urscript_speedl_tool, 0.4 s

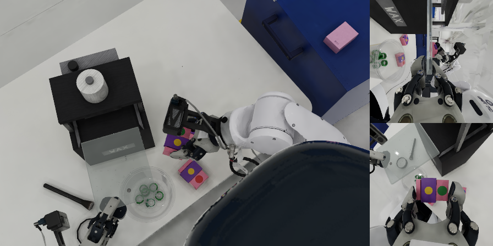R -14 849 239, -73 69 6, 22 15 96, 74. L -152 872 105, 41 0 91, 0 -100 0, 9. Camera 1052, 0 95 31, 100 0 0

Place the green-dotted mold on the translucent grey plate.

speedl(in_tool([0.203, -0.092, 0.123, 0.47, -0.36, -0.89]), a=5) # right
rq_move(134) # right
speedl(in_tool([0.000, 0.000, 0.000, 0.00, 0.00, 0.00]), a=5) # left
rq_move(255) # left
